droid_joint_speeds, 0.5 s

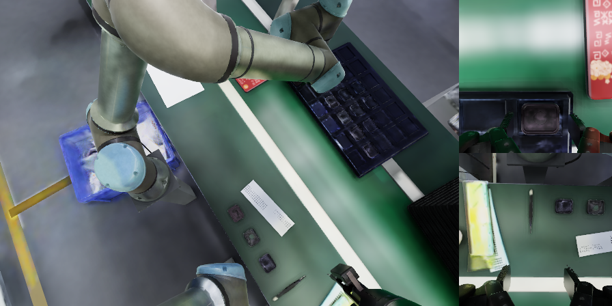R joints 64 -121 127 -96 -90 -25, 300 -260 225, 0 0 -100, 0 100 0, 66. L joints 81 -58 92 -125 -90 -5, 665 291 37, 0 0 -100, 5 100 0, 66. Camera 175 11 765, 14 22 -96, 84 -54 0

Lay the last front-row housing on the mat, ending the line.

[0.00, 0.00, 0.00, 0.00, 0.00, 0.00, 0.24, 0.00, 0.02, 0.01, -0.03, 0.00, 0.02, 0.70]
